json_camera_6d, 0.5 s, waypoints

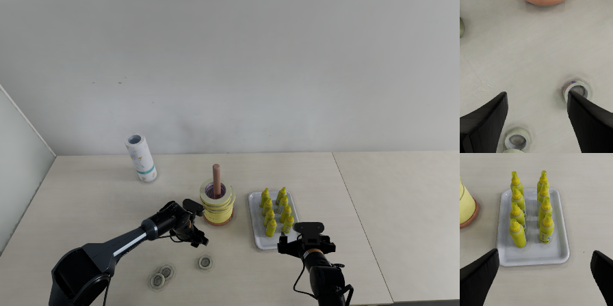R 221 264 784, 0 -14 99, 100 -1 0, 99. L -142 301 879, 5 56 83, 89 35 -29, 62. Camera 963, 2 -66 -75
{"right": {"position": [0.221, 0.264, 0.784], "rotation": [-0.011, -0.990, -0.142, 1.000, -0.011, -0.004], "gripper": 0.099}, "left": {"position": [-0.142, 0.301, 0.879], "rotation": [0.453, -0.751, 0.481, 0.890, 0.350, -0.292], "gripper": 0.062}}

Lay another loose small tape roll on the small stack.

{"right": {"position": [0.221, 0.263, 0.784], "rotation": [-0.012, -0.990, -0.140, 1.000, -0.012, -0.003], "gripper": 0.100}, "left": {"position": [-0.095, 0.380, 0.861], "rotation": [0.484, -0.735, 0.475, 0.873, 0.371, -0.317], "gripper": 0.063}}
